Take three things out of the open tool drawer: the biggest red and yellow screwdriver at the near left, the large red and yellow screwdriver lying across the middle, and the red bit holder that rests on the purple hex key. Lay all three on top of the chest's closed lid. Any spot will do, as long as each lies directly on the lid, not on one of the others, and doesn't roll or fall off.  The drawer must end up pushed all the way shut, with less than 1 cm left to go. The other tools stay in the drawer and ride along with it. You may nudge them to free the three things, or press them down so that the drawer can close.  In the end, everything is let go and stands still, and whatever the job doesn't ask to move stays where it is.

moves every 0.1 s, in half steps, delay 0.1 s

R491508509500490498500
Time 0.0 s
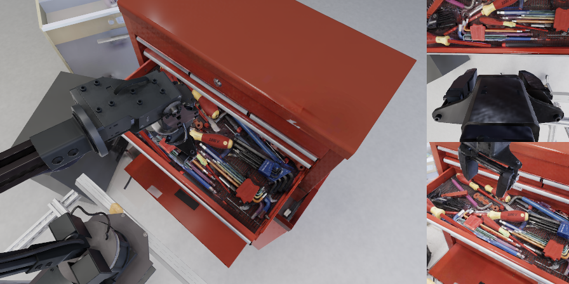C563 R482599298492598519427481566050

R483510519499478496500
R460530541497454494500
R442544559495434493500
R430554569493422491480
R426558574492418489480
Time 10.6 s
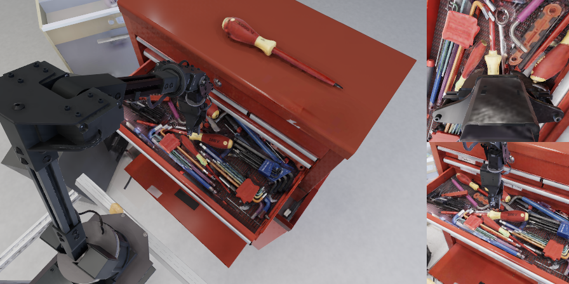C563 R491639329498600502468502405030

R499510496
R499508496
R499508496
R499508496
R498506498
hold
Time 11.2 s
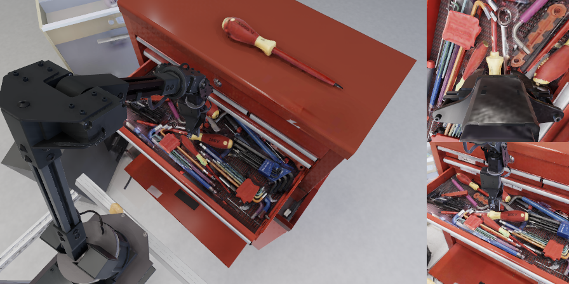C563 R490641328498600502468501405030

hold
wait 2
R502504498
R501510496
R503520493
R504530489
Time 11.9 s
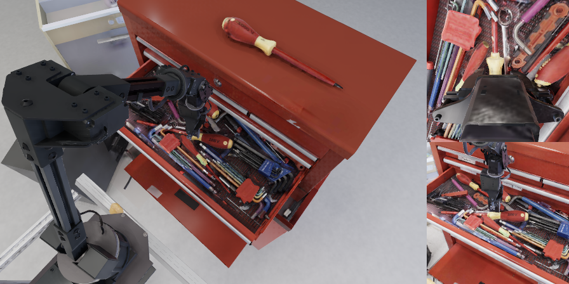C563 R490642328498600502469501405030

R505534491
R501538494
R501528496
R501518494
R503510495498502500470
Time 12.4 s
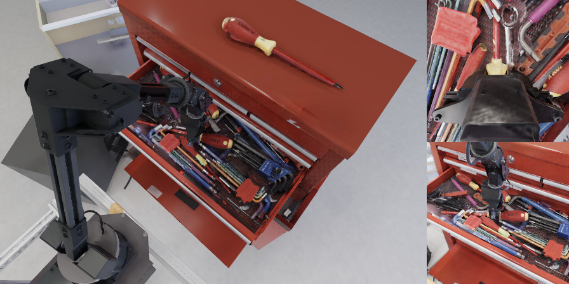C563 R490650328498600502469501405030

R501504496498502500470
R502500498500502500477
R504500497500500500477
R504500497500500500477
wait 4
R504488497500502500490
R506474497500504502490
R513462494501506504490
R519454493503508506490
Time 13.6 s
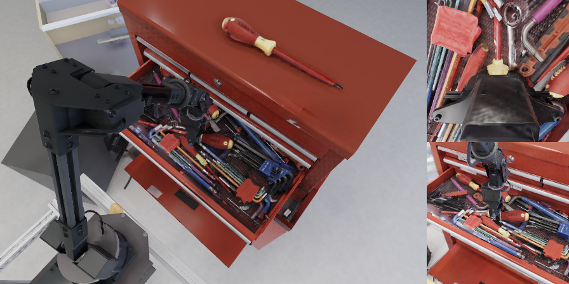C563 R490650327497600500469499405023

R538452482505512503490
R554454470506516499490
R567454460506520497490
R568452455504522497490
R566436456503520495490
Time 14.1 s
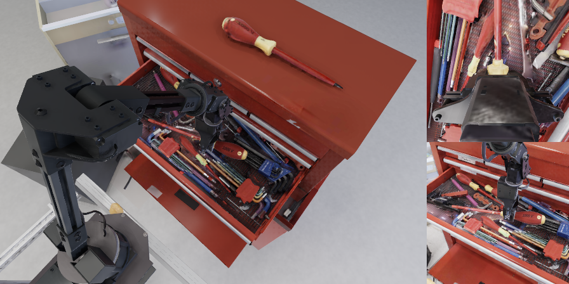C563 R499642318494600500458497409023

R562418456503514493490
R555382459503512491490
R548360458502510490490
R542346467506506487490
R536342472510506488490
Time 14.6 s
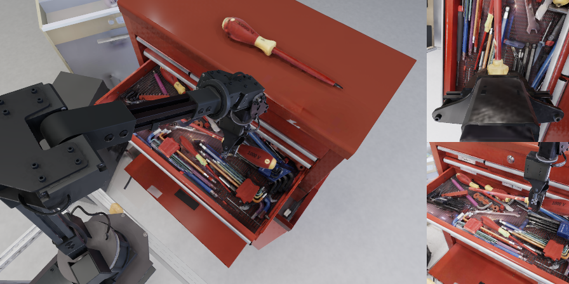C563 R511620307494600499449496414023

R550352498512506488490
R566360520512508488490
R586410560511506490490
R598464586509504495490
R584518584502502502490
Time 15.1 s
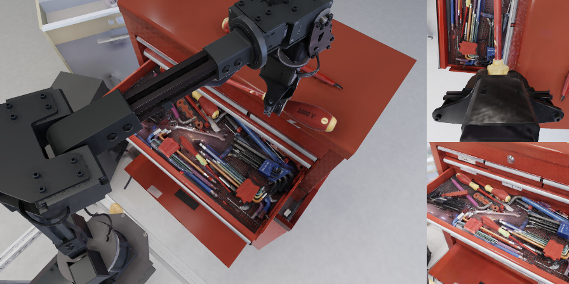C563 R527589312504600507446508416023

R564548573497502505490
R532552548493498505490
R508548529493496505490
R496530515495498505490
R498514510496498503490
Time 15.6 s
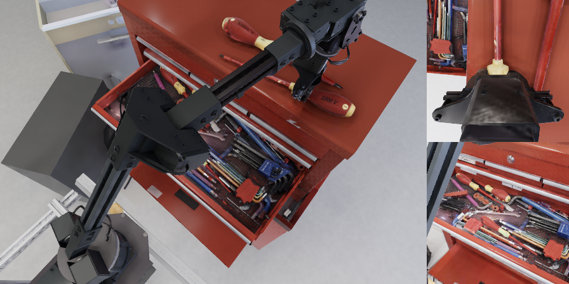C563 R539599323500600504445503417023

R497510509496500501515
R495508509498500500515
R495506507498498502513
R493500505
R495496507
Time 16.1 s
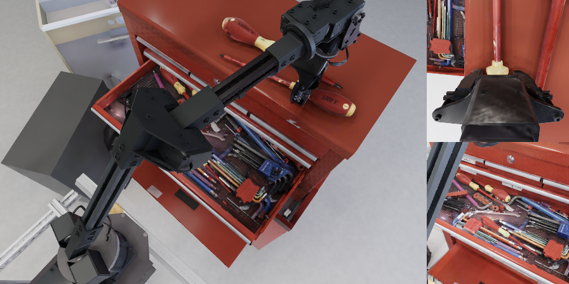C563 R539601323499600502444501417037

R495494507
R495498505
R497500505
R498496502
hold
